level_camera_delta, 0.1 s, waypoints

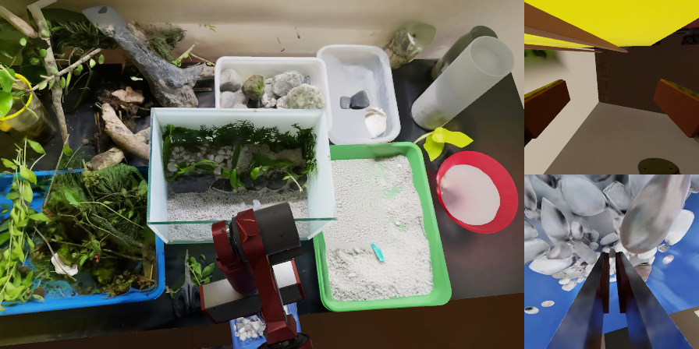R 81 743 -27, 28 90 -33, 95 -20 25, 6. L -542 387 -122, -3 96 29, 9 29 -95, 92. Camera 780, 9 94 32, 99 -10 0

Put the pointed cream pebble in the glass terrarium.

R499486496499499500495 L499500500500500500500
